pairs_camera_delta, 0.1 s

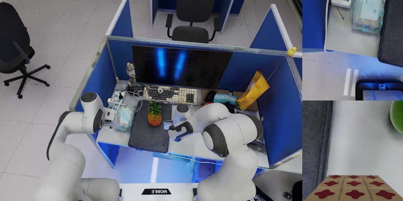R 186 205 1274, 2 57 82, 100 1 -4, 57. L -269 147 1027, 0 58 82, 100 1 -1, 78. Camera 1261, -2 -57 -82

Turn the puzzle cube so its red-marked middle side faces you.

R: position x=+3 y=+3 z=-1 rotation rx=-0.1 ry=-2.7 rz=-3.9 grip=-40 | L: grip=+1
